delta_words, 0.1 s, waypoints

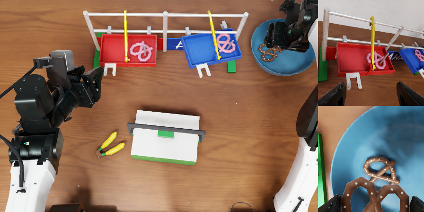R 349 810 489, -10 93 34, 99 14 -8, 66. L -165 658 321, 39 37 84, 89 -39 -24, 51. Camera 901, -1 94 33, 100 1 0

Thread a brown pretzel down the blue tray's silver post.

R left 1 up 50 near 1 tipaway 3 cw 9 tipleft 1 close 3 L right 10 up 4 away 24 tipnear 1 ccw 5 tipright 1 open 1
